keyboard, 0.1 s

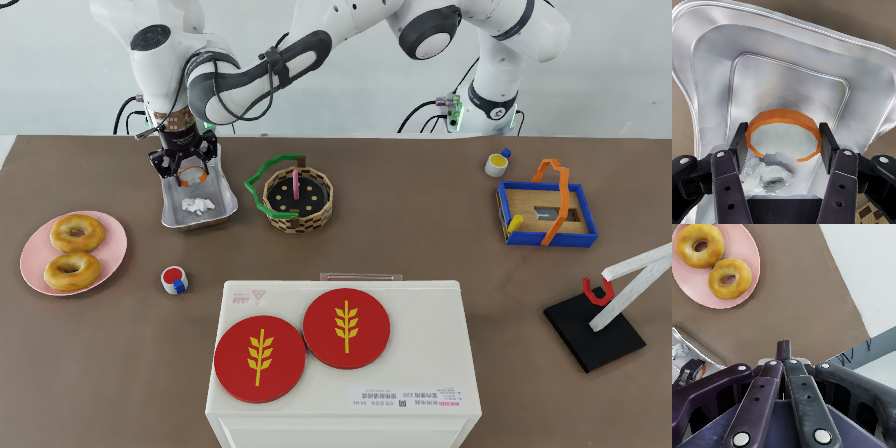R -582 561 704, 0 100 0, -88 0 48, 0. L -288 862 760, 2 100 0, 85 -1 53, 61. Camera 887, 2 80 59, 100 -3 0

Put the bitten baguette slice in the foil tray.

L> x41
